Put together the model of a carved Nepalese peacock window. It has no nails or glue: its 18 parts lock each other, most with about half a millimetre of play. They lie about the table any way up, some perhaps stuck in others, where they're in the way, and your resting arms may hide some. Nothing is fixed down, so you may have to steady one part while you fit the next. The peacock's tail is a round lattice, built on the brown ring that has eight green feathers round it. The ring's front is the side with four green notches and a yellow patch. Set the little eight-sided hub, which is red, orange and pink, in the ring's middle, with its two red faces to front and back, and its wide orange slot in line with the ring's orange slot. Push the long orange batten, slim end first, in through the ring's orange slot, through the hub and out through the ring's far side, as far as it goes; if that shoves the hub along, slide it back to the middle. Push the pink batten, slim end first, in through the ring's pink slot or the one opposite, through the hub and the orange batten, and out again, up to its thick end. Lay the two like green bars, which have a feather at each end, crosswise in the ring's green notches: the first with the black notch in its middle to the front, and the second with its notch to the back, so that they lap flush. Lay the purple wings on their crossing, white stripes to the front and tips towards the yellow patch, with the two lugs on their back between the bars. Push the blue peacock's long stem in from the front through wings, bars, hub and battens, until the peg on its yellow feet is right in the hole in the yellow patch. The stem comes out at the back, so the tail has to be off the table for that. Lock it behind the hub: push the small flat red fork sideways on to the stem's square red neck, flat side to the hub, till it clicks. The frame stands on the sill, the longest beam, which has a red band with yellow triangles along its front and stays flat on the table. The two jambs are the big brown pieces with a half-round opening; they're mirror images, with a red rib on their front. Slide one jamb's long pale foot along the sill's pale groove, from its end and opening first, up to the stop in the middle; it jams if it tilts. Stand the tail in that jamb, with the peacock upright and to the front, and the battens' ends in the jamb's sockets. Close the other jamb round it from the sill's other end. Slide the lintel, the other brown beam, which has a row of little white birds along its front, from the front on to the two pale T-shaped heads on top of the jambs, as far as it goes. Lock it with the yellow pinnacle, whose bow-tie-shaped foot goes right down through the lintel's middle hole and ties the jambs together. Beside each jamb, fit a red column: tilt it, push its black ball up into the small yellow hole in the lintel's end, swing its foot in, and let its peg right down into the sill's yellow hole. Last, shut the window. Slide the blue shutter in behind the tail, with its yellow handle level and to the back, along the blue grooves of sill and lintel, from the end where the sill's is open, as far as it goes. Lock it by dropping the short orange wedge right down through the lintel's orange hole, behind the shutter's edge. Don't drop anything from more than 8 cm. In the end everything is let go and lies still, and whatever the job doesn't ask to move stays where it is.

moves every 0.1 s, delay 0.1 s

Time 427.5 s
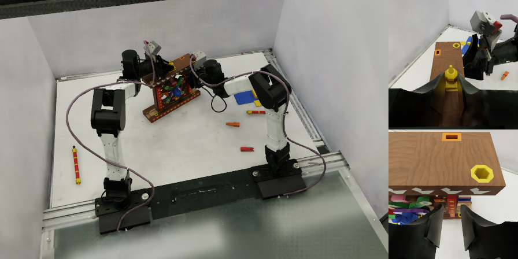C551 R493750524440529574578501563029 L476722515580502560561498420020

R497499504 L500498500
R499498503 L500498500
R499498502 L500498500
R499498502 L500498500
R499498502
R499498502 L500498500
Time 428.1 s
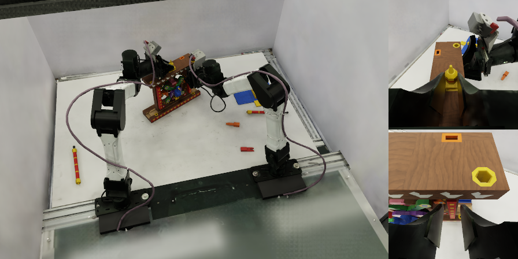C551 R493750525440529574578501563028 L476722515580502561561498420020

L500498500
hold
R500502500
R501502500
hold
